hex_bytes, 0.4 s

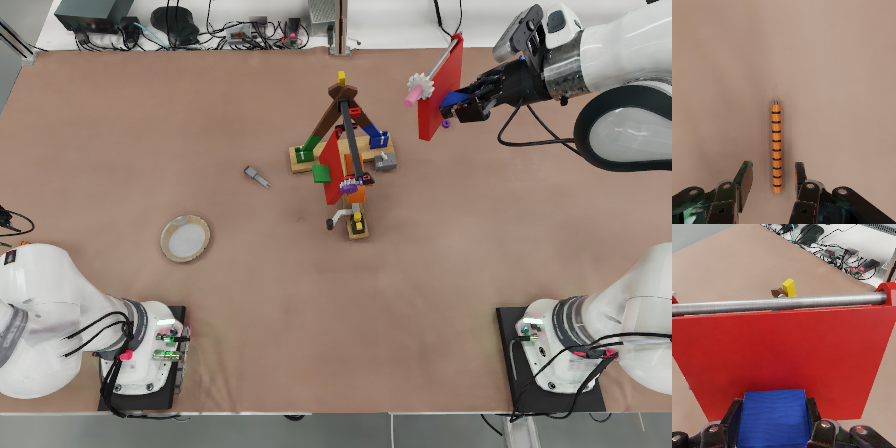R 223 529 449, -59 75 30, 55 10 83, 51. L -893 845 284, 0 100 0, 20 0 98, 37. Camera 934, -1 94 35, 100 1 0

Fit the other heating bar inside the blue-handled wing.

800800800800800800DF97FB7FD81E80080080091E
